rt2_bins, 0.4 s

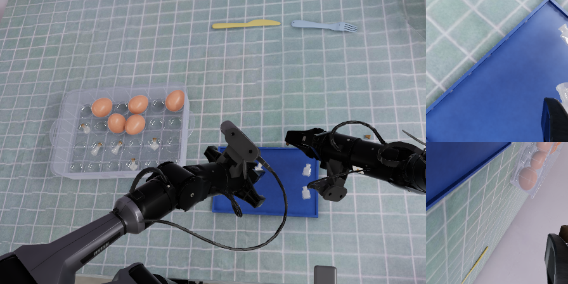R 288 27 117, 42 83 -36, -16 46 87, 7. L 231 102 96, 38 -45 -81, -73 -69 4, 17. Camera -30 7 863, 38 21 -90, 6 -98 -21

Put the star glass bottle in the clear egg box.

0 124 142 126 130 128 136 249 130 127 128 128 128 128 221
